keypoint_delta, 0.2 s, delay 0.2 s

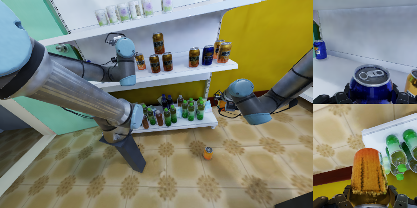R 384 485 574, 26 71 65, -93 0 37, 67. L -256 159 739, -39 33 86, 91 1 41, 67. Camera 997, -11 61 79, 99 17 0

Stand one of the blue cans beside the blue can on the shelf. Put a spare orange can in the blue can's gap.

R478470503458499519532498486 L472504516458498483534498514
